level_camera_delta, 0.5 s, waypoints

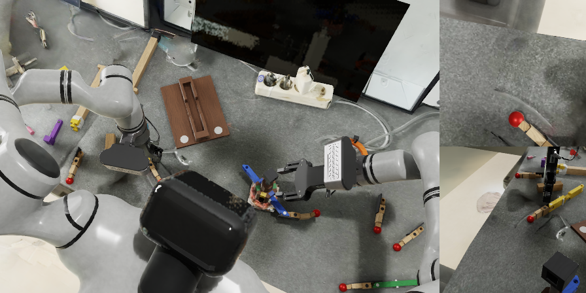R 144 878 270, -70 71 9, 13 0 99, 49. L -179 950 356, 2 100 -2, -96 2 28, 31. Camera 1013, 0 93 38, 100 0 0

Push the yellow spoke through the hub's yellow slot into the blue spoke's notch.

R500500500500501499501 L496503500504569502499
